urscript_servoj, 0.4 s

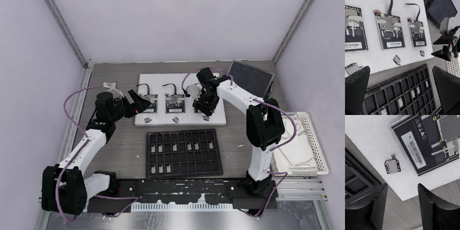R joints 26 111 86 -51 -3 -37, 359 -140 81, 19 16 -97, 89 -45 10, 42. L joints -8 65 36 6 24 -38, 328 167 188, 77 -53 -36, -16 -70 70, 89. Camera -168 15 963, 50 2 -87, 0 -100 -2
servoj([0.4579, 1.9408, 1.5076, -0.8966, -0.0525, -0.6464]) # right
rq_move(136) # right
servoj([-0.1325, 1.1359, 0.6257, 0.0975, 0.4273, -0.6583]) # left
rq_move(0) # left

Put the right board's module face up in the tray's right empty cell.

servoj([0.4756, 2.0211, 1.5629, -0.9656, -0.0862, -0.7820]) # right
rq_move(137) # right
